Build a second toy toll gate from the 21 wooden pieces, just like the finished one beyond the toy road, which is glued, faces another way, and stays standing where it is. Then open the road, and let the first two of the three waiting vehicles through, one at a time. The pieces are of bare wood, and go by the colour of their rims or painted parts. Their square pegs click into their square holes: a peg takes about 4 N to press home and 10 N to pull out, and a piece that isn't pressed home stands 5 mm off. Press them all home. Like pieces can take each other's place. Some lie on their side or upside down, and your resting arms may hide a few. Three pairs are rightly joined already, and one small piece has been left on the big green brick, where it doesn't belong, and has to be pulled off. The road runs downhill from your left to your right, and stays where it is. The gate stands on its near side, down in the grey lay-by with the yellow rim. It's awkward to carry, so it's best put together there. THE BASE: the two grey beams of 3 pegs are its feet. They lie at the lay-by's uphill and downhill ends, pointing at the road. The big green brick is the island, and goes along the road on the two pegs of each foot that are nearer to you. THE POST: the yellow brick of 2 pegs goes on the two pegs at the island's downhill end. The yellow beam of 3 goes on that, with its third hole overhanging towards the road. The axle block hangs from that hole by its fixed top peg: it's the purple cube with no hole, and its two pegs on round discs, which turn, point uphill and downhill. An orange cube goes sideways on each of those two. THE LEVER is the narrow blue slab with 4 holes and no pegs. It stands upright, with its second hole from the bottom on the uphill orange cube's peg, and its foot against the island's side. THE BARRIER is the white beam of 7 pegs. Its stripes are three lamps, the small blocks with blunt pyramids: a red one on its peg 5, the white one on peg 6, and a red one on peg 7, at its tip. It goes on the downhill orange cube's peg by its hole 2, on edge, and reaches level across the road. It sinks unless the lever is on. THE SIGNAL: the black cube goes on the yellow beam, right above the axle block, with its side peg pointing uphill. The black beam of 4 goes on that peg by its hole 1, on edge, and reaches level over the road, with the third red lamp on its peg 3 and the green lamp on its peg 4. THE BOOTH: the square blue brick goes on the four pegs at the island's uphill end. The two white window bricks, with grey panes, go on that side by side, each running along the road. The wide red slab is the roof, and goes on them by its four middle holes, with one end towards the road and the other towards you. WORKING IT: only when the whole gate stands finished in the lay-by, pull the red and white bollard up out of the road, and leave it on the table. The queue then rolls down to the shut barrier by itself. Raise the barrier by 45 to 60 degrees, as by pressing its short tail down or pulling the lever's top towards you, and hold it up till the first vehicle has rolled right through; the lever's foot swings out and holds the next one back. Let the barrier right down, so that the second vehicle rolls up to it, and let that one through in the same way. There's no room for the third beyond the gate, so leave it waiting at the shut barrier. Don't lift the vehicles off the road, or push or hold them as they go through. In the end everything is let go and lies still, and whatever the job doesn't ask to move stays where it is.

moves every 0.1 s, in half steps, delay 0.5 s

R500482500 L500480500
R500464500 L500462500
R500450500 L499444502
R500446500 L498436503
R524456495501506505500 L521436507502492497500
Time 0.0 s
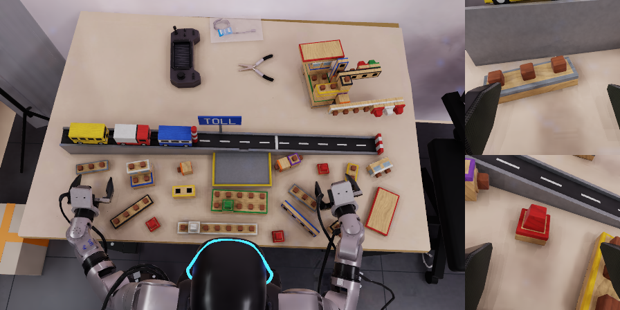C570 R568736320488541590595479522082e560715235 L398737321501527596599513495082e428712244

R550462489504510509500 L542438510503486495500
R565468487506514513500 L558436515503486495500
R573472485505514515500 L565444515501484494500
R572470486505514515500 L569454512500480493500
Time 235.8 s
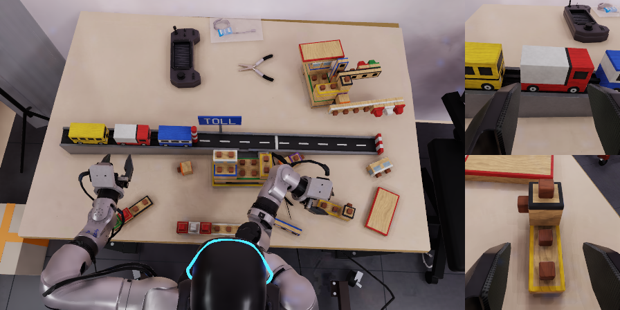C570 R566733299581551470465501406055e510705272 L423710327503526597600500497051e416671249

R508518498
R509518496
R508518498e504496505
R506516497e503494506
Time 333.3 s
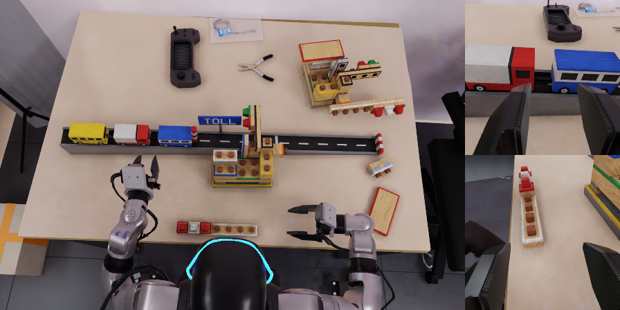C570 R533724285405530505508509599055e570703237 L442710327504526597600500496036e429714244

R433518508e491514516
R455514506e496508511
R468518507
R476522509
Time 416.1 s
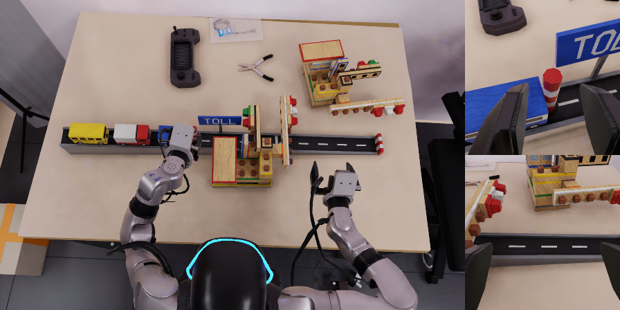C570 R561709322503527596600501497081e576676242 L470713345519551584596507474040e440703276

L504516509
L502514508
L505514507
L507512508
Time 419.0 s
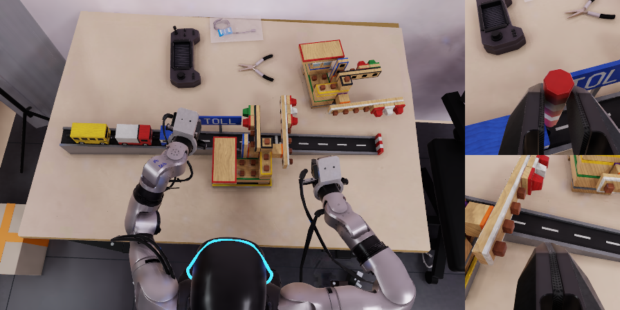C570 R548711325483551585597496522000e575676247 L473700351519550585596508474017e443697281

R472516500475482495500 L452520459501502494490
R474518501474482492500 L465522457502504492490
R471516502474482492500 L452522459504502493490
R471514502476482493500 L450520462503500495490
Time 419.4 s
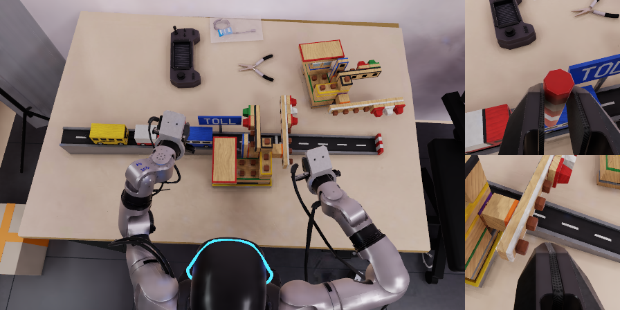C570 R542712326475562574594496534000e573677254 L464699344518552584597507475017e438696278

R487512499484490496500 L448520466505500496490
R497508498492496498500 L446524465505498496490
L447526467505498499490
R495498501 L458528476508498498490
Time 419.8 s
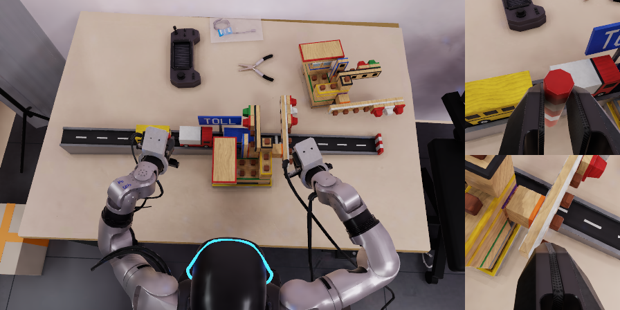C570 R536714327469572562589499546000e570678261 L455706335520553583596504474017e428699267

R495498501 L465534485507498500490
R495496501 L469536489506498501490
R495496501 L476526493
R497498501 L481526496
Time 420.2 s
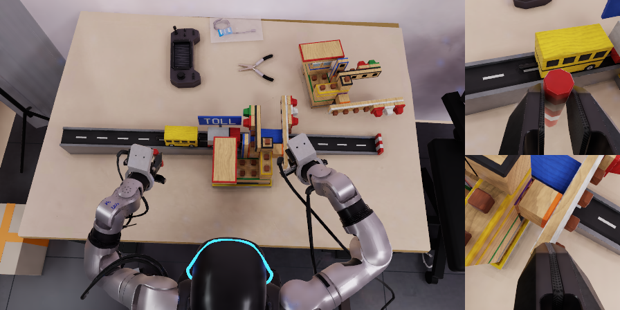C570 R535716327469577555587500549000e568678265 L446713328522553582596501474017e423702255

L486530497
L487530495
L487528495
L489524496
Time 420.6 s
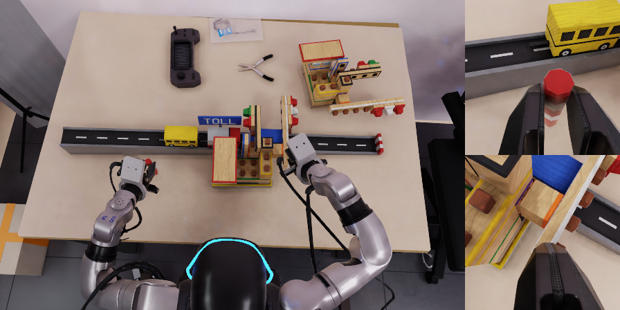C570 R535716327468577555587500550000e568678265 L442718325522550584596501474017e421704247

L489522496
L489520496
L490520497
L490518497
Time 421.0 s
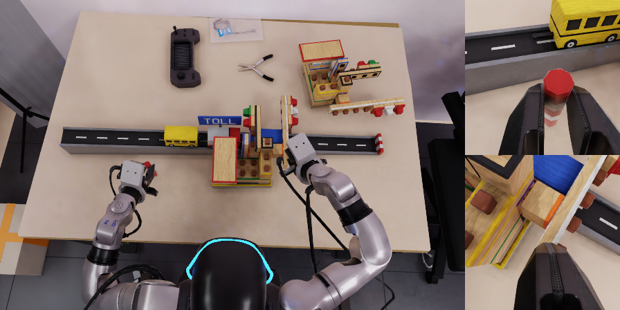C570 R535716327468577555587500550000e568678265 L441722325522549584596501474017e422705245

L491518495
L491514495
L493510496
L493508496
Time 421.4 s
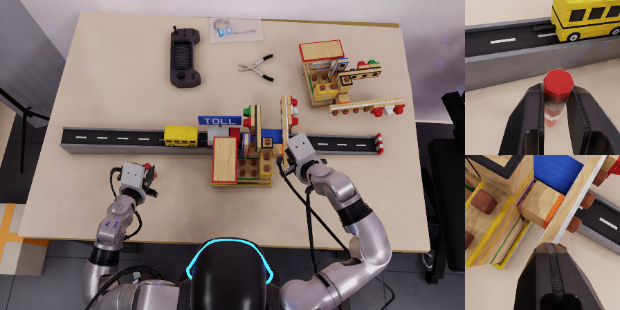C570 R534716327468577555587500550000e568678265 L441725325522549585596501474017e422706244

L491508495
L491508495
L492506498
L494502499
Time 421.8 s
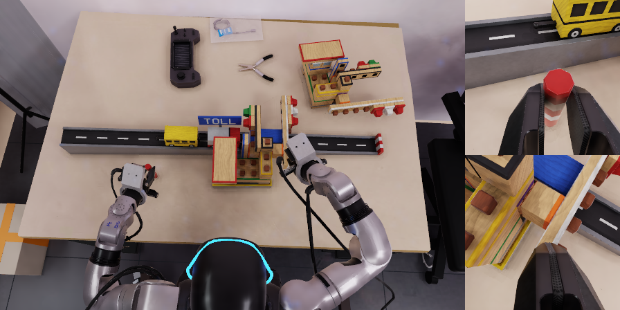C570 R534716327468577555587500550000e568678265 L441726325522549585596501474017e423706243

L496502500
L497502498
hold
hold
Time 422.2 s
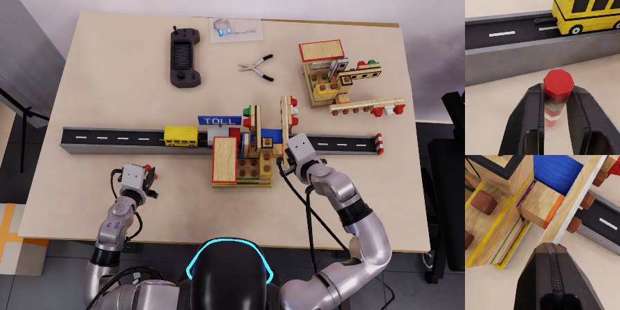C570 R534716327468577555587500550000e568678265 L440726324522549584597501474017e422706243

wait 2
L500502500498500499535
L500502500498500499535
L502500501501500498528
L503496502503500499508
L503496502
L503498502
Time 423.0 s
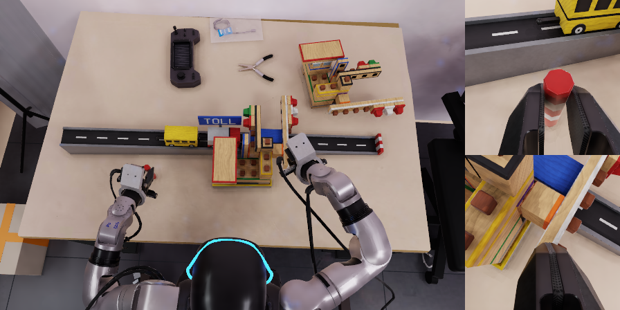C570 R534716327468577555587500550000e568678265 L440727324521550584597501475023e422706243

L504498500
L504498500
hold
hold
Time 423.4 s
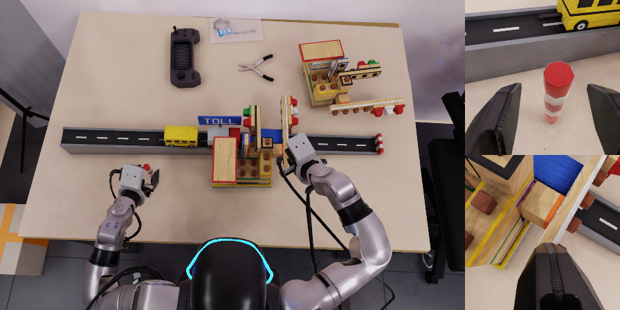C570 R534716327468577555587500550000e568678265 L439727324521550584597501475051e422706243

hold
hold
R500514500500502500500 L493484480
R500530500 L489470459503498499500
R503540495498504499500 L489452466513490498500
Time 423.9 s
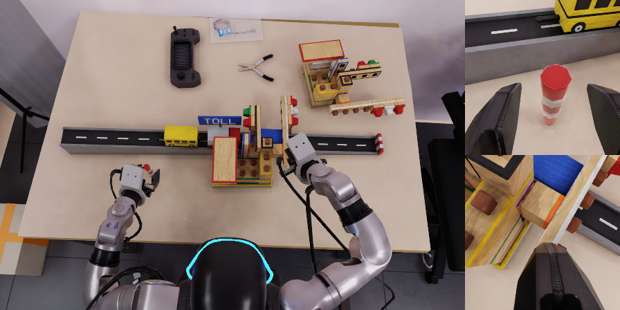C570 R534716327468577555587500550000e568678265 L440727324521550584597501475051e422706242

R504542489497502498500 L495434493523484497500
R503536490 L500440516526480494500
R502536492 L499454525524480495500
R503528495 L500468523518486497500
R504522498 L502478520513488498500
R503518499501500498500 L502484517510488499500
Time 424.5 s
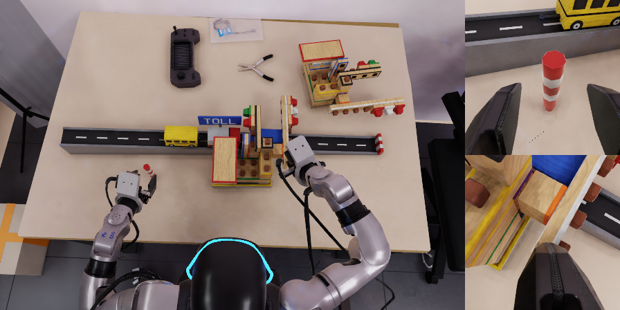C570 R535721327469577556587501548000e568680264 L439720319518544588598502479051e422706238

R502518501 L502484517510490499500
R502516501 L502488513509492501500
R503514502 L502488513507492500500
R502512501 L501492510507494500500
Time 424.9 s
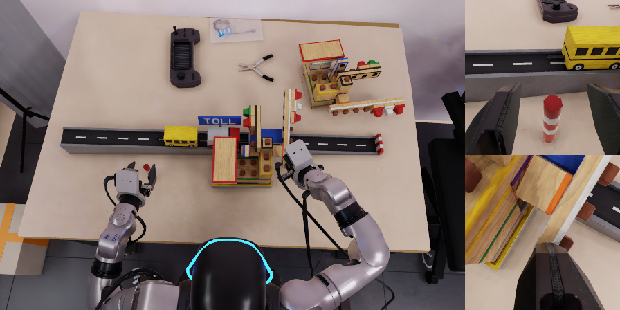C570 R535725326468578555587501549000e568682264 L439714323510533594599500489051e425709240

R502514504 L501496505
R503516506
R503514506
R502508504
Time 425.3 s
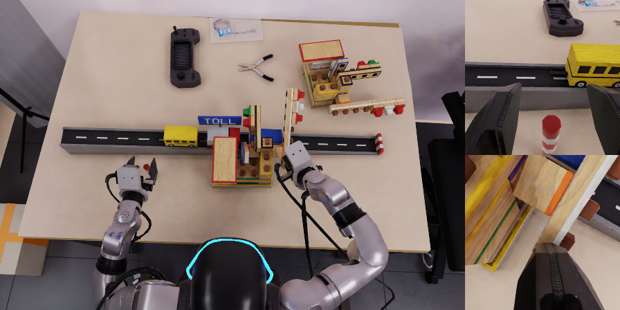C570 R535727326469577555587500549000e568683264 L439711326505527596600500495051e426711242

R503504502
R502504501
hold
hold
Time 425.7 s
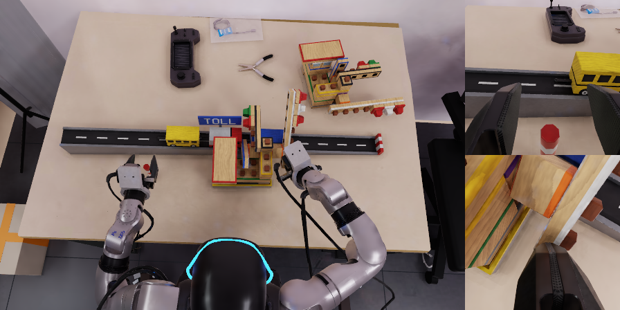C570 R534729327468577555587500549000e567684265 L440710327504525597600500496051e427712243

hold
hold
hold
hold
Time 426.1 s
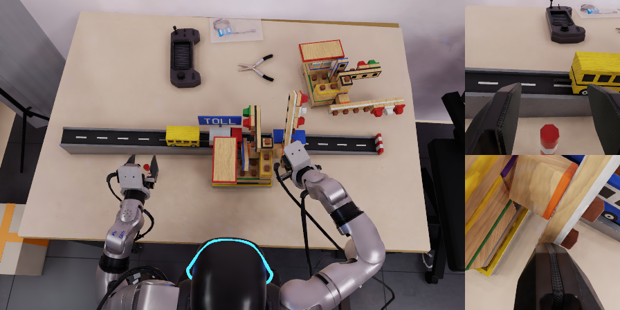C570 R534729327468578555587501549000e567684265 L440710327504525597600500496051e427712243

hold
hold
hold
hold
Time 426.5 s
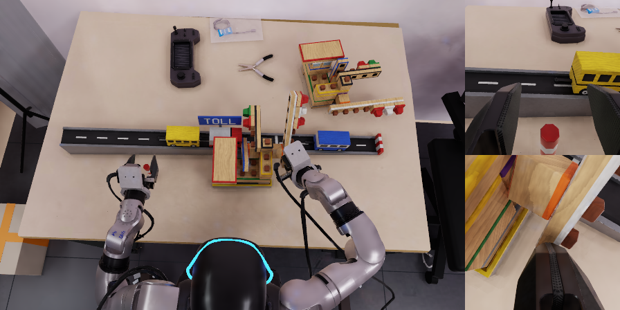C570 R534729327469577555587500549000e567684265 L440710327504525597600500496051e427712243

R501492494
R502486489
R498478487
R494474487
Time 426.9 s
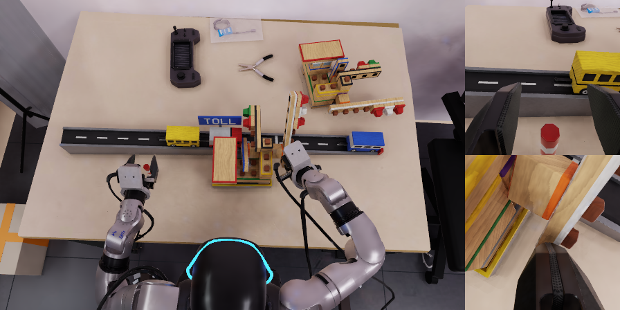C570 R534729327469577555587500549000e567684265 L440710327504525597600500496051e427712243

R493474492496498502500
R494472494
R494476499
R494480499
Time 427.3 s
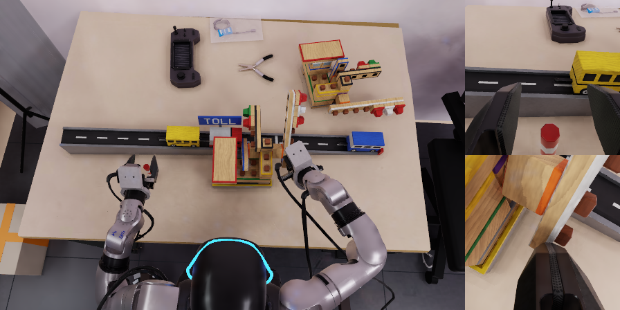C570 R536728327471578556588499548000e568683264 L440710327504525597600500496051e427712243

R493484500
R495486501
R494480503
R492474502500498504500
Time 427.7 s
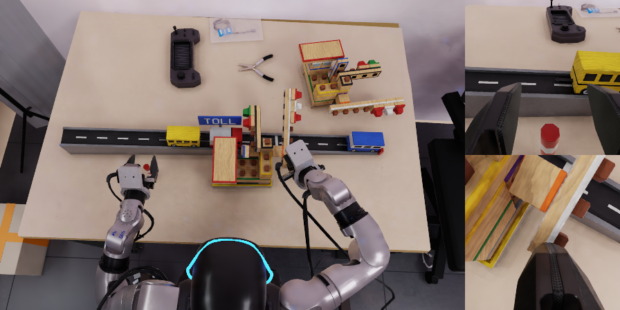C570 R536724326470578555587499549000e568681264 L440710327504525597600500496051e427712243

R492482498
R492486498
R494490499
R494492499
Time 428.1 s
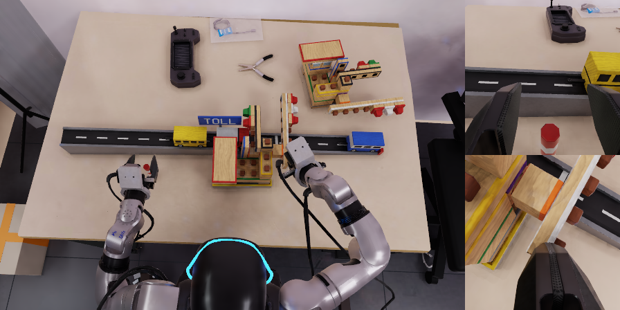C570 R536721327471578556588498548000e568680265 L440710327504525597600500496051e427712243

R496492500
R496492500
R498494499
R498498499
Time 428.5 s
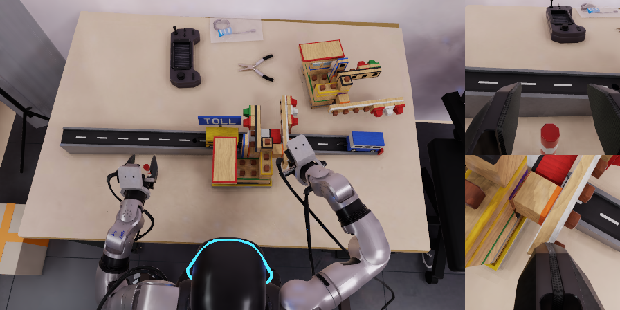C570 R535719327470578555588499548000e568679265 L440710327504525597600500496051e427712243

hold
hold
hold
R498504499
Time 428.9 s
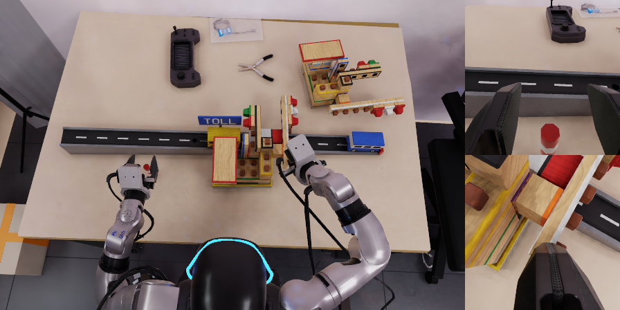C570 R535718327469577555587500549000e568679265 L440710327504525597600500496051e427712243

R496510500
R497524494
R500534488497500498500
R501528491
R502528492
R501534494
R501530494
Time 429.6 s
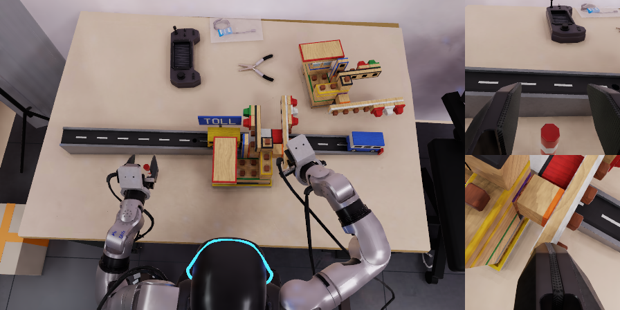C570 R535720327469577555587501549000e568679265 L440710327504525597600500496051e427712243

R503524499501500498500
R502522501
R502524504
R502520501
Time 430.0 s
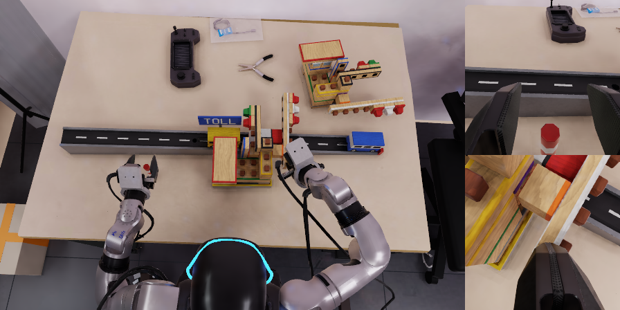C570 R534723326468578555587501548000e568681264 L440710327504525597600500496051e427712243

R502518504
R503518506
R503516506
R502512504
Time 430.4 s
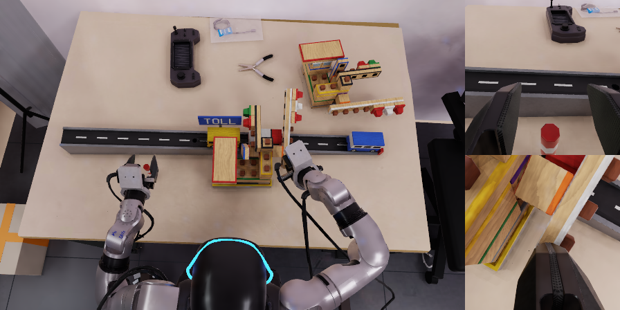C570 R534726326469577555587501549000e568683264 L440710327504525597600500496051e427712243

R502508501
R502506501
R502506501
R502506501
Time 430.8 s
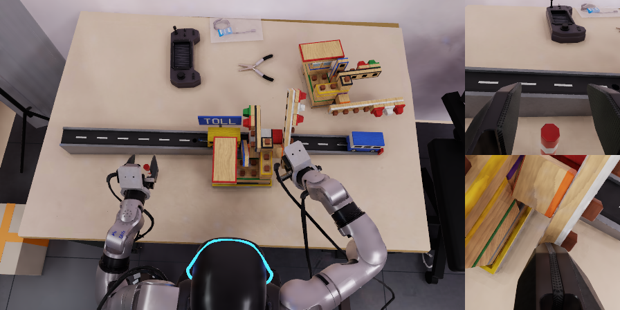C570 R534728327468577555587501549000e568684264 L440710327504525597600500496051e427712243

R502504501
hold
hold
hold
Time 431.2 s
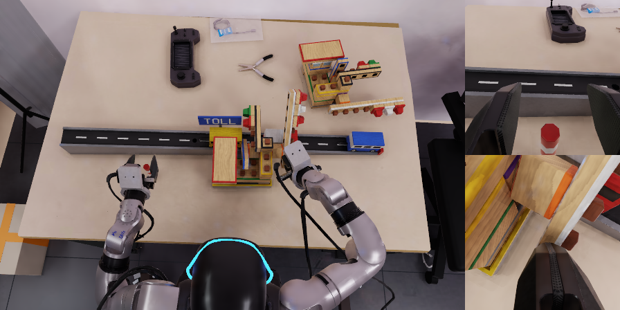C570 R534729327468577555587501549000e567684265 L440710327504525597600500496051e427712243

hold
hold
hold
R501494494
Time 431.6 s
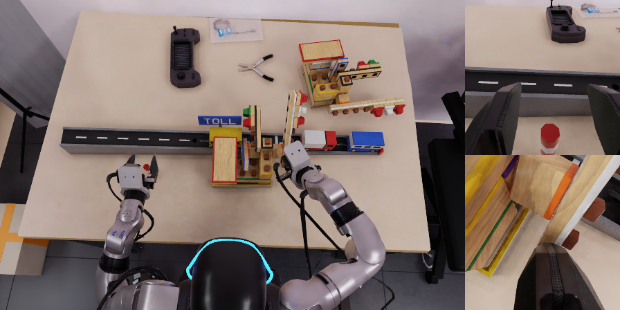C570 R534729327468577555587501549000e567684265 L440710327504525597600500496051e427712243

R501488491
R498480487
R494474487
R493472492496496502500
R493472496
